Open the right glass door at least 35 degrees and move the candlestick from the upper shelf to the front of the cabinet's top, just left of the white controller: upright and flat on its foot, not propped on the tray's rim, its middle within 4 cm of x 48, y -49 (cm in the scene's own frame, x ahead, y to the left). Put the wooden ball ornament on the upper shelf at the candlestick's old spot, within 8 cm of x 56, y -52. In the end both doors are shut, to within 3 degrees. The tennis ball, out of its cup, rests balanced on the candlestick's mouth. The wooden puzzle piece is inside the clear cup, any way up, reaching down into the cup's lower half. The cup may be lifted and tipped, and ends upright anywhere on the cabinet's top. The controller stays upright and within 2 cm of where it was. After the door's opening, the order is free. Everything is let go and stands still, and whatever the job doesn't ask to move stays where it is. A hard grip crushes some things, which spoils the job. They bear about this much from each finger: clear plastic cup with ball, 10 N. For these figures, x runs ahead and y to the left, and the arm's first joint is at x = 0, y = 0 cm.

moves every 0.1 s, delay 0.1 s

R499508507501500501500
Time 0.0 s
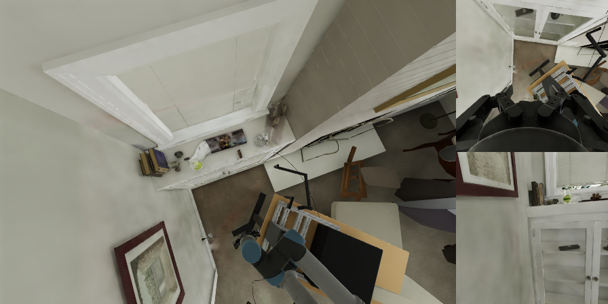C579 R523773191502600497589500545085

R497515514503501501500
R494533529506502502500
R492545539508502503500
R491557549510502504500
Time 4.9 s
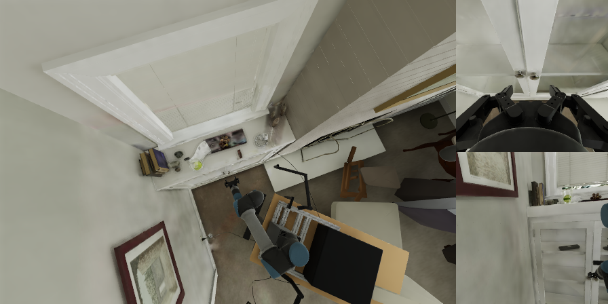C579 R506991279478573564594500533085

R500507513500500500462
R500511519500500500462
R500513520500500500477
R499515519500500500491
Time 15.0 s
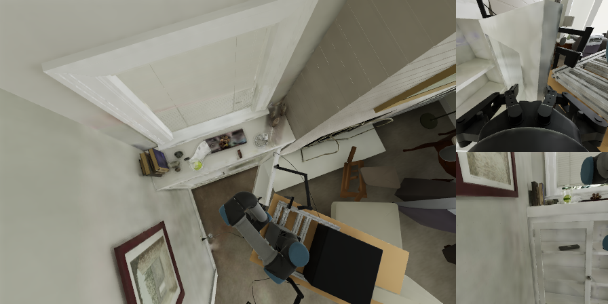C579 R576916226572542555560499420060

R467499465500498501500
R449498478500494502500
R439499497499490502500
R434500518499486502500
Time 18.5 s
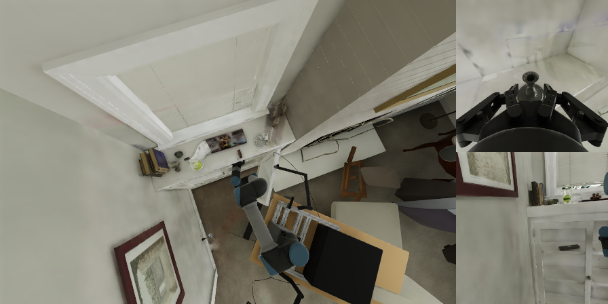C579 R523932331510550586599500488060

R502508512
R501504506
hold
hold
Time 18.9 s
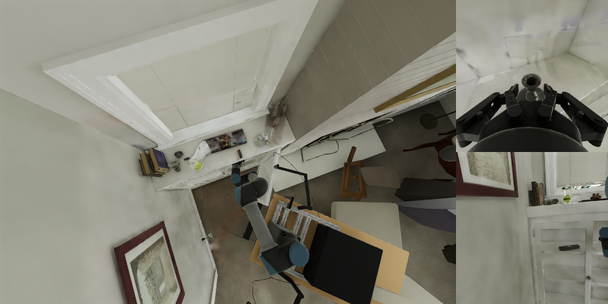C579 R523935335510551586599500488060

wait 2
R501500499500500500460
R501500499500500500460
R500499499500500500460
R500499500500500500460
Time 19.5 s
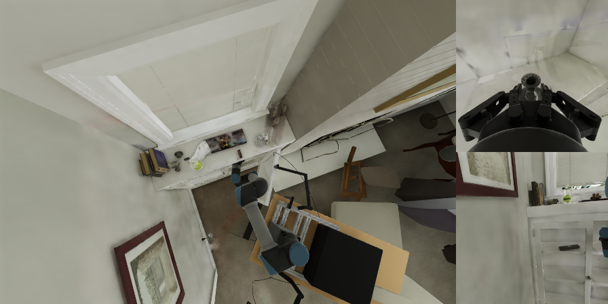C579 R523935335510551586599500488038

R500499500500500500469
R500499501500500500475
R500499501500500500475
R500490498500500500475
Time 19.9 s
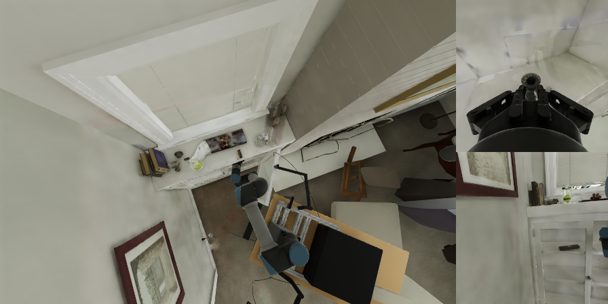C579 R523935335510551586599500488025

R500482496
R504478481
R507480469
R510483448
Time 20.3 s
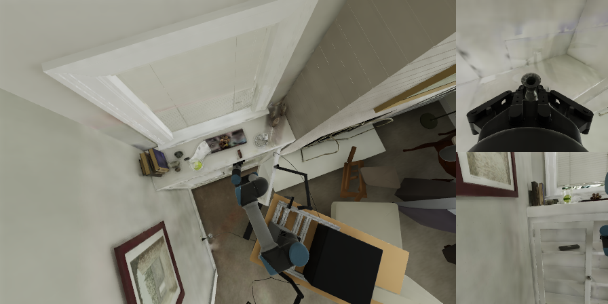C579 R525931331511551585599499488025

R511485438
R505481431
R498476432
R492465441
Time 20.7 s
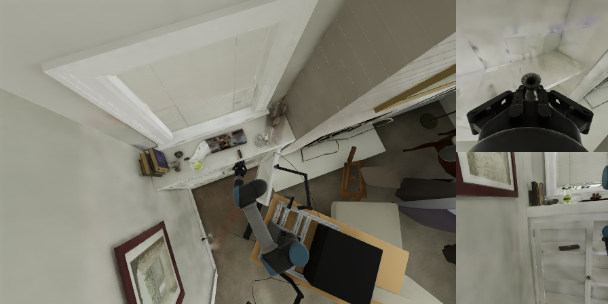C579 R528926307511551585599499488025

R492458448
R495444467
R497435479501499501490
R500425493501498501490
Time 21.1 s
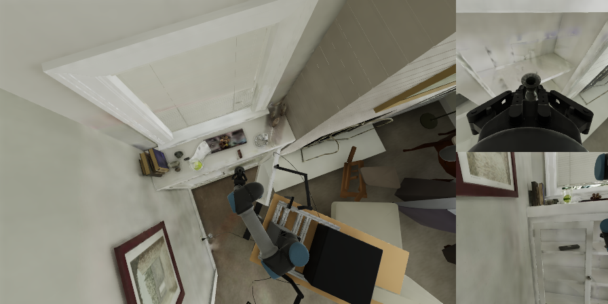C579 R527911290511551585599499488025

R500422497
R501420500
R502421500501499500490
R503422500501498500490
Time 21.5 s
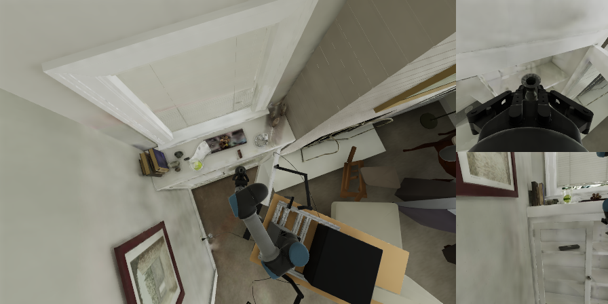C579 R527884288509551585599500490025

R505422501
R508422504501497501490
R510423506501496500490
R513423508501495500490
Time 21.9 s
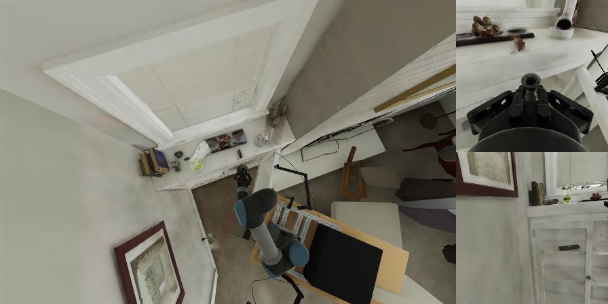C579 R529857288506551586600500493025

R514424509501495500490
R515429514501495501490
R514435519500495501490
R514451533500495500490
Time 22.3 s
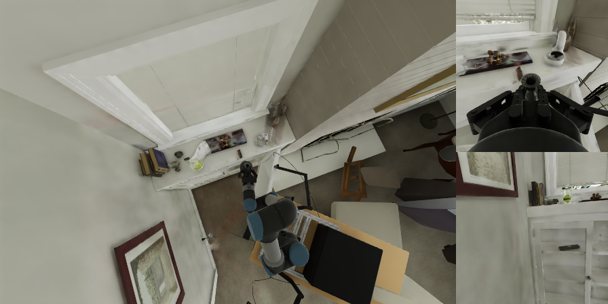C579 R534831292501551586600500499025

R514464543501496500490
R513484559501496500490
R512494567501497500490
R509505558501497500490
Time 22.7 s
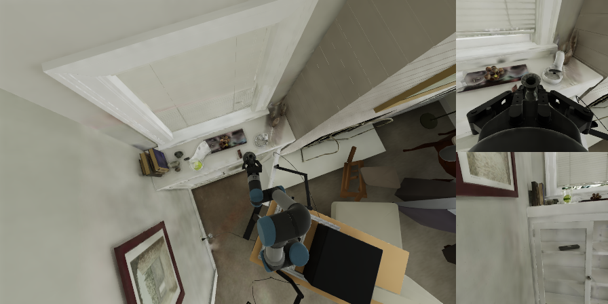C579 R539820309496551586600500505025

R507511542
R504518521
R502521512
R500518504
